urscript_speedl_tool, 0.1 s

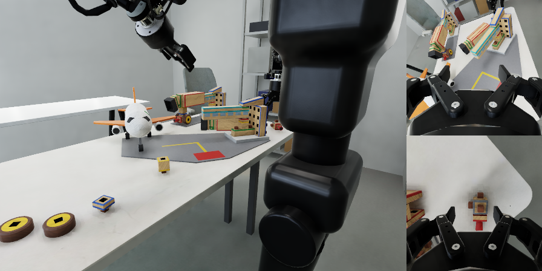R 346 226 1084, -1 100 3, 100 1 7, 69. L -64 -7 668, 32 52 79, 74 39 -55, 82. Camera 296, 0 29 96, 100 0 0

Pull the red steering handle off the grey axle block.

speedl(in_tool([-0.013, 0.014, 0.026, -0.01, -0.09, 0.09]), a=5) # right
rq_move(56) # right
speedl(in_tool([0.000, 0.000, 0.000, 0.00, 0.00, 0.00]), a=5) # left
rq_move(11) # left
